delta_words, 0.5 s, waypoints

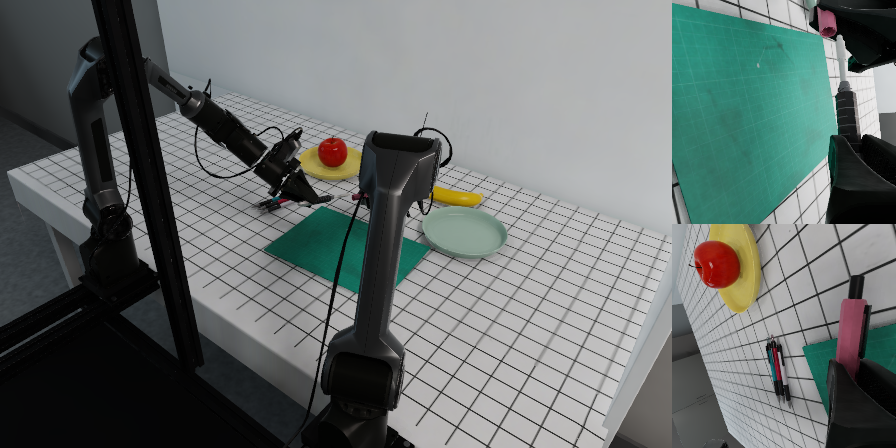R 71 577 955, -35 62 70, 22 78 -58, 13. L -47 554 899, 79 56 -24, 39 -77 -51, 13. Camera 668, 1 56 83, 100 -1 0

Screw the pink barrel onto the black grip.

R right 1 up 7 away 1 tipaway 1 cw 1 close 13 L right 2 down 2 away 2 tipaway 0 close 13
